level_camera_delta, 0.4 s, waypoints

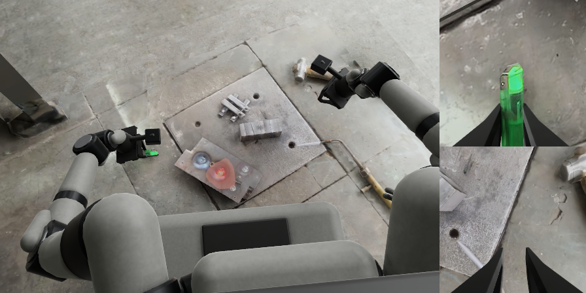R 305 849 509, -30 92 24, 61 0 79, 21. L -236 958 373, 34 94 5, 12 1 -99, 19. Camera 985, 0 92 38, 100 0 0

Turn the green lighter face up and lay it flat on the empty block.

R500500500500500500501 L517457503499500500487
